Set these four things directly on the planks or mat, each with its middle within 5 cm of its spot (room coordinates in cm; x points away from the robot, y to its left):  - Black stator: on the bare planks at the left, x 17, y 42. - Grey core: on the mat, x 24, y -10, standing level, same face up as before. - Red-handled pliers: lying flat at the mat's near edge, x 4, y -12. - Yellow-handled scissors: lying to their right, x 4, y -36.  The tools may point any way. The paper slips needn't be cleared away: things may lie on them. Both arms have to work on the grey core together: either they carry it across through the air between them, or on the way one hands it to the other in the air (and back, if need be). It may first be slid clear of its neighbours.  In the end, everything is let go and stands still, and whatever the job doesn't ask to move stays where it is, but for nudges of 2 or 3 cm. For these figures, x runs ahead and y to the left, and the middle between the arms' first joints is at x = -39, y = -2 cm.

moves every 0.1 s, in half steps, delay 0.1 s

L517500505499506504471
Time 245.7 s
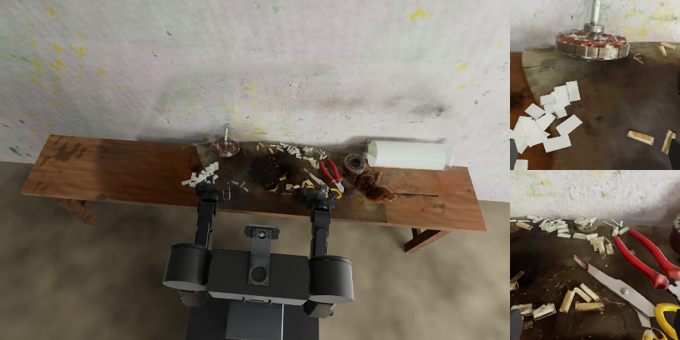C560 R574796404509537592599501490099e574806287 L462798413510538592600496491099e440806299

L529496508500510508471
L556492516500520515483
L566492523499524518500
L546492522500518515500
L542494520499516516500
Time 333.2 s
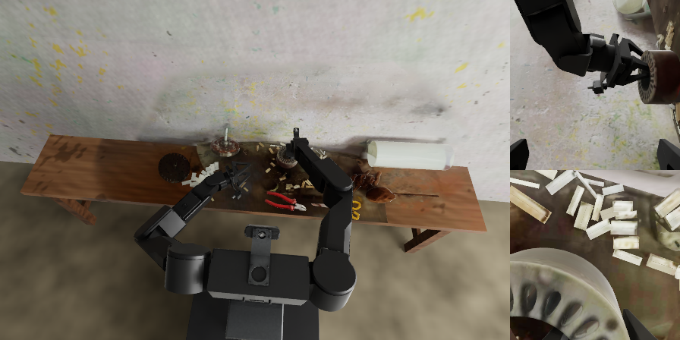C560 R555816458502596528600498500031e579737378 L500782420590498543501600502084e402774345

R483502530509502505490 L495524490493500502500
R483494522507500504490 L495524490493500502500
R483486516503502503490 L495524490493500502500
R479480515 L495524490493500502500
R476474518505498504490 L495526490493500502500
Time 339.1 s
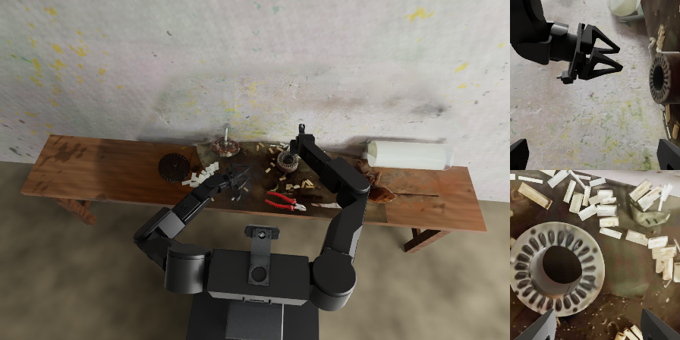C560 R558799452501596528600500499055e593731374 L500784419591500542500600499084e402774344

done
